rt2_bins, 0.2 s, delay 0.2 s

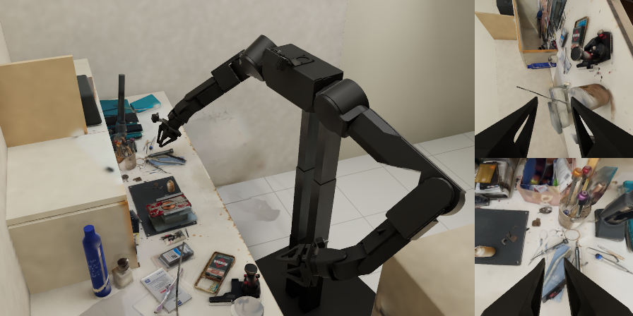R 362 -588 113, 64 -8 -76, -12 -99 0, 30. L 392 333 215, 60 -72 -34, -21 26 -94, 54. Base. Camera 1021 1110 1261, -43 -70 -56, -85 52 0

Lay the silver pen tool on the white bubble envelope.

0 119 111 122 128 128 123 175 128 128 128 128 128 128 118 128 128 128
